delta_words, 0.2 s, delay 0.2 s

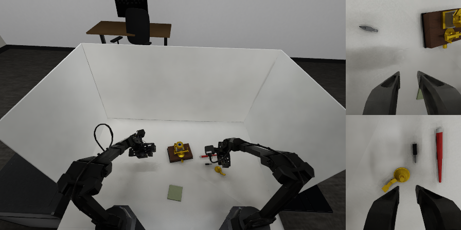R 309 849 441, 0 100 3, 6 -3 100, 27. L -113 799 444, 34 92 18, 94 -35 1, 27. Camera 943, 2 72 70, 100 -3 0

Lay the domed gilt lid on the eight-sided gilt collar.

R right 9 down 24 near 9 tipnear 2 ccw 1 tipright 1 close 1 L right 0 close 1
